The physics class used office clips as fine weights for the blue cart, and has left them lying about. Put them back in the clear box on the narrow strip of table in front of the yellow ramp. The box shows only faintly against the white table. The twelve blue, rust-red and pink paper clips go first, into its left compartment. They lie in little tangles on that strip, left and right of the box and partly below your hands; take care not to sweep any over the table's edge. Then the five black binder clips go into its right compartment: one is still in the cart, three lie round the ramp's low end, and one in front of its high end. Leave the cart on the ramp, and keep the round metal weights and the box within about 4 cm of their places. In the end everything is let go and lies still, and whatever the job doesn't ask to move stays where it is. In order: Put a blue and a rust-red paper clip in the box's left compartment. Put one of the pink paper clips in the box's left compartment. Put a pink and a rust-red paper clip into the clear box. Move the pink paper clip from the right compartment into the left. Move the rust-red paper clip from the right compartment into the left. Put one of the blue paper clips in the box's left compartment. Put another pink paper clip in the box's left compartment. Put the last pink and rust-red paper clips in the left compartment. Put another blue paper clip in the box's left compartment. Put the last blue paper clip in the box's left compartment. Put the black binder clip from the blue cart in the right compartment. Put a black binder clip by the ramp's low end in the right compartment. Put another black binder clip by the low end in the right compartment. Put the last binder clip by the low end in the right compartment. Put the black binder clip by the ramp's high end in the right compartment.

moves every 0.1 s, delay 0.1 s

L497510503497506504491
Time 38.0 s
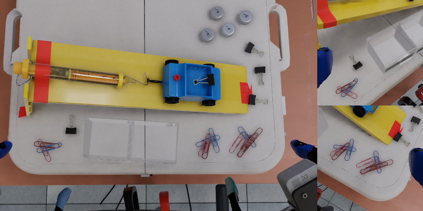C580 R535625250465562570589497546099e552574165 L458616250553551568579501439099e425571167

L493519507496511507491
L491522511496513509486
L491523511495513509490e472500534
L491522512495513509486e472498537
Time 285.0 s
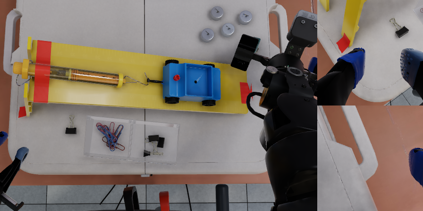C580 R559656301532577555591491460099e537580235 L440637260543567560580501441037e414574186

R499506494
R499506494
R499506493497500501500
R499506494
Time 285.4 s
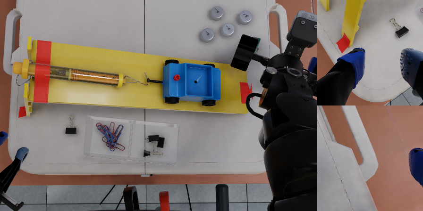C580 R559657301532577555591491460099e536580236 L440637260543567560580501441037e414574186

R499506494
R499505494
R499505494
R499505494
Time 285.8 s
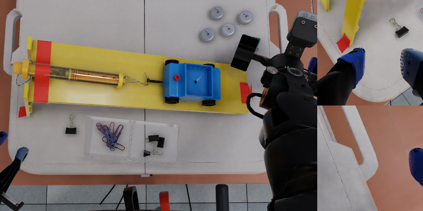C580 R559657301531577555591492460099e536580236 L440637260543567560580501441037e414574186

R499505493
R498505491
R498505488e513515477
R499505487
R502505486
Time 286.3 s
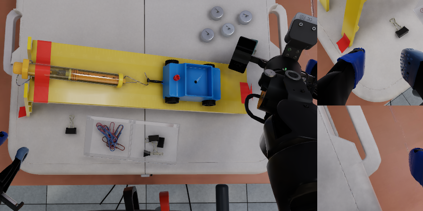C580 R558657300530578555591492460099e539583231 L440637260543567560580501441037e414574186

R502505486
R503505489
R504504489
R505504488
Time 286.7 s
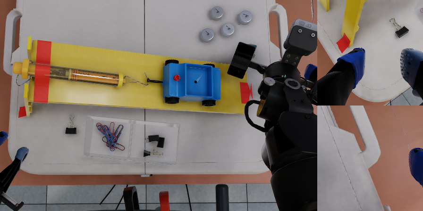C580 R557657298530578555592493461099e541585227 L440637260543567560580501441037e414574186

R505505490
R504505492
R504504493
R505504493
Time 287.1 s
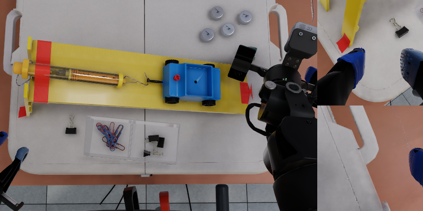C580 R557657297529578556592493461099e542586225 L440637260543567560580501441037e414574186

R505504493
R504504493
R504504494
R504504494
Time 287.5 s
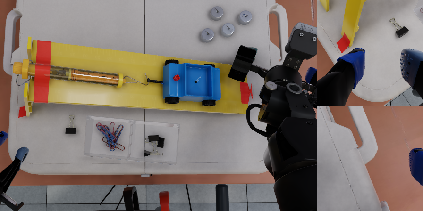C580 R557657296529578556592493461099e542586225 L440637260543567560580501441037e414574186

R504504495
R506504494
R509503492
R513503491
R514504492
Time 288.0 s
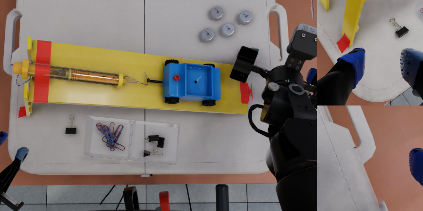C580 R558657296529578555592494461099e543586225 L440637260543567560580501441037e414574186

R514504493
R516503492
R518503492498502498500
R515503493498501498500
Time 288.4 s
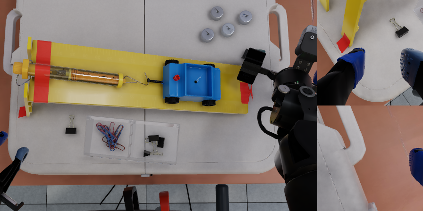C580 R562657295528578556592494461099e545586224 L440637260543567560580501441037e414574186

R509500495
R506497496498501498500
R503492498
R500486500
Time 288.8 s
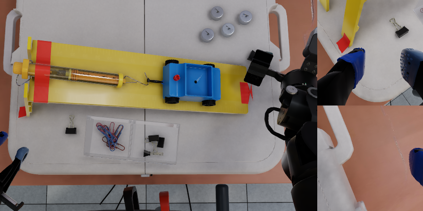C580 R564657294530579554591493460099e546585223 L440637260543567560580501441037e414574186

R492488506500499501487
R483491512501497503487
R477493515501497504479
R475492518501497505485
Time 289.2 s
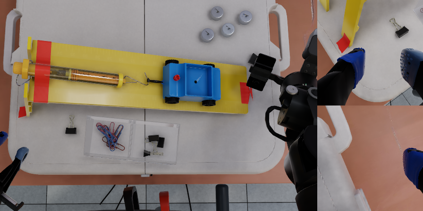C580 R563656291529582548591491460087e548586221 L440637260543567560580501441037e414574186

R477493517501497505480
R481493515502497503486
R484494513502498503493
R489493512502498502500
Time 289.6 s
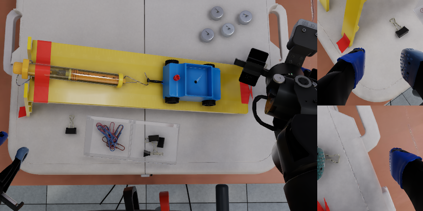C580 R555656294523585547592496462060e545585224 L440637260543567560580501441037e414574186

R491493511502498501486
R491493511502498501486
R489494511502498502493
R489494512502499502500
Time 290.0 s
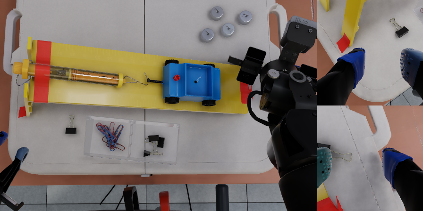C580 R553656295521586546593497463047e544585225 L440637260543567560580501441037e414574186

R489494512502499502500
R490493511503498502500
R494493510503498501500
R496494509503499500500
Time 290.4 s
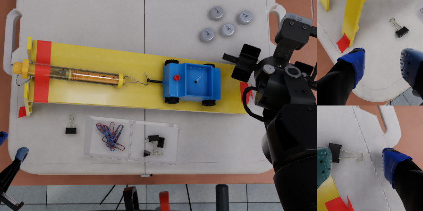C580 R550656296519587545593498463047e542585227 L440637260543567560580501441037e414574186

R496493509503499500500
R496493509503499500500
R497493509504499500500
R498495507503499500500
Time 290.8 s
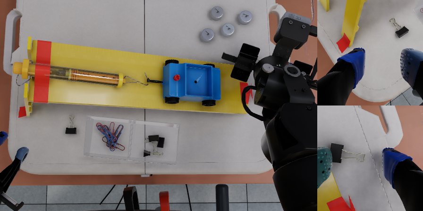C580 R549655297519587545593499464047e542585227 L440637260543567560580501441037e414574186

R498497504
R499498502
R499499502
hold
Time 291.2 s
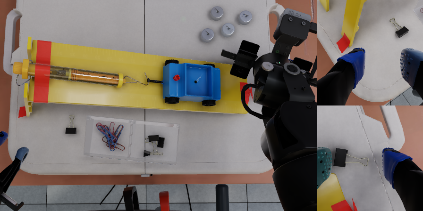C580 R549654298519586547593499464047e542584227 L440637260543567560580501441037e414574186

hold
hold
hold
R499505498498503501500
R497509497497505502500
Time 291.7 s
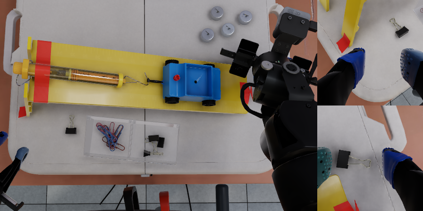C580 R549654298519586547593499464047e542584228 L440637260543567560580501441037e414574186

R495509497497506502500
R496507498497506501500
R497504499498504501500
R498504501
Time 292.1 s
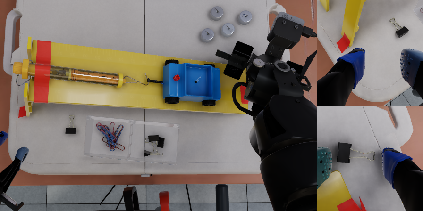C580 R547658297520589542591499459047e538583231 L440637260543567560580501441037e414574186

R500506501
R500506500
R500506498
R499505496
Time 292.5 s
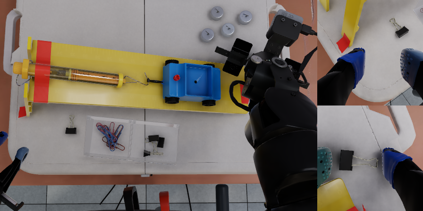C580 R547659299521587544591499458047e535581234 L440637260543567560580501441037e414574186

R499505494498501501500
R499505493498501501500
R499505493498501501500
R499505493497501502500
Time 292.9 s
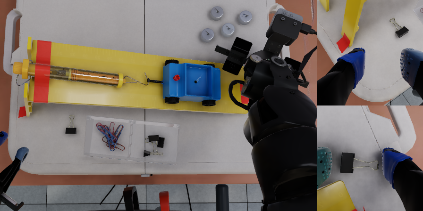C580 R547658299521587544591499458047e535580236 L440637260543567560580501441037e414574186

R499505494497501502500
R500505494
R499505494
R499505494
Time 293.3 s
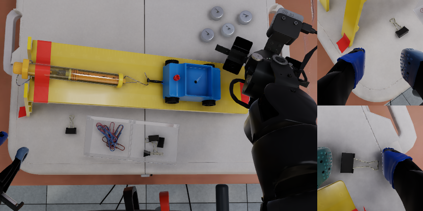C580 R547658299521588543590500457047e534580236 L440637260543567560580501441037e414574186

R499505494
R499505493
R499505492498500500500
R499505493498500500460
R499505493498501500460
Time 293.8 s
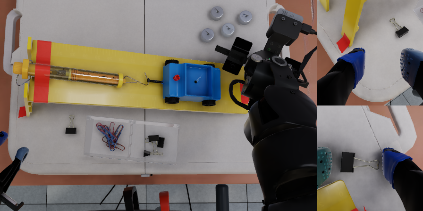C580 R547658299521587544590500457041e535581235 L440637260543567560580501441037e414574186

R498505494498500501466
R498505494498500501466
R498505494498500501466
R498497495
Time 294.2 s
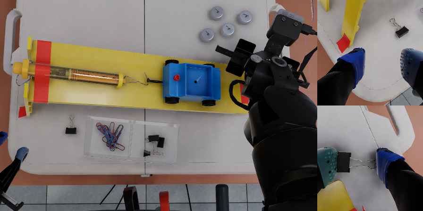C580 R548659299522587544590499457036e535581235 L440637260543567560580501441037e414574186

R499490496
R501482498
R503474503
R502482504
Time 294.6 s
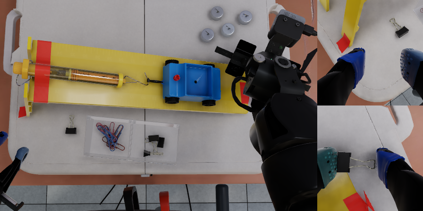C580 R546655297519590540590500456036e539584230 L440637260543567560580501441037e414574186

R502492504
R502497502
R502497502
R502497503
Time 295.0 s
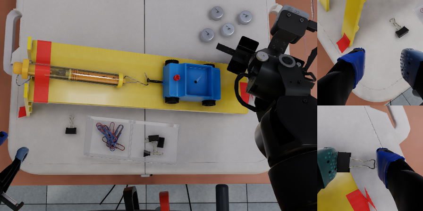C580 R546652297519589541590501457036e542584228 L440637260543567560580501441037e414574186

R502497503
R502497502
R501498502
R500499502
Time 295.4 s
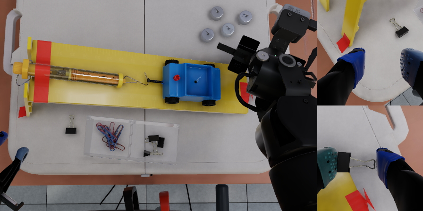C580 R547652297520589541590500457036e543584227 L440637260543567560580501441037e414574186

R500500501
hold
R499477499498496500490
R498454499496492501490
R487452493498489501490
R474465481497488500490
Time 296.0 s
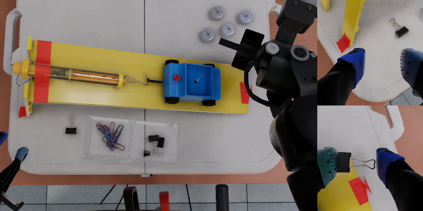C580 R546641296516591539593499463036e548584225 L440637260543567560580501441037e414574186

R465485474496490501490
R467497475497492501490e492512484
R470501475497494501490e487514483
R476503483498497504490
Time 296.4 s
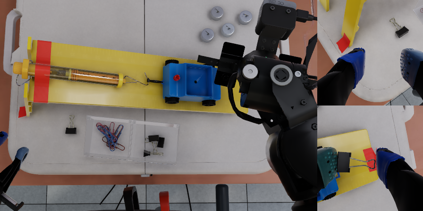C580 R535634288513592537597496475036e551585220 L440637260543567560580501441037e414574186

R477502484498496503490
R476500481498496501490
R469500477497494501490e483511486
R477501484497496501490e481512487
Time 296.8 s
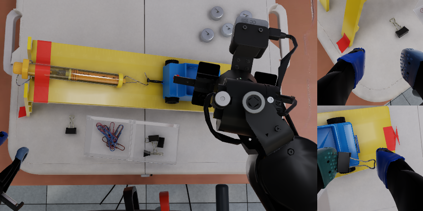C580 R526634281510593535598497480036e548587217 L440637260543567560580501441037e414574186

R475502483497497504490
R474500480498496502490
R468500476497494502490
R477501483498496502490e480508486
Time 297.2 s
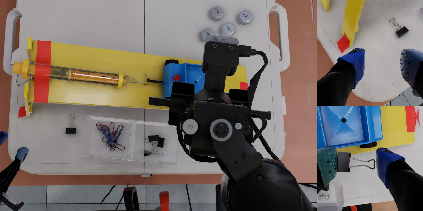C580 R516634274507594533599498486036e542591212 L440637260543567560580501441037e414574186

R479500484498496501490e476509483
R473501478496497502490
R466501474496495503490
R478500484498496502490
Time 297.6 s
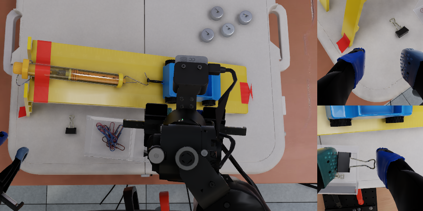C580 R508634269505595531600498491036e536593208 L440637260543567560580501441037e414574186

R482507486498497502490e481503485
R483512487498497501490e478503483
R479515482496497502490
R488511488497498501490
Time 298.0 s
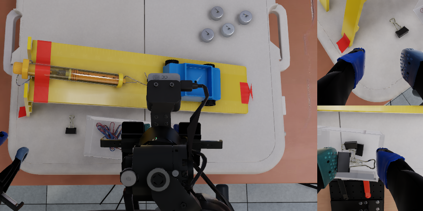C580 R499637262501596529600500496036e529594203 L440637260543567560580501441037e414574186

R495511495
R498512498
R499512497
R499510498
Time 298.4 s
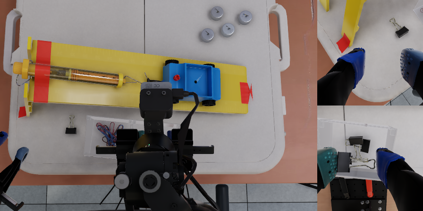C580 R497641261501596528600500498036e528594202 L440637260543567560580501441037e414574186

R499509499
R499509499
R499509498
R499509498
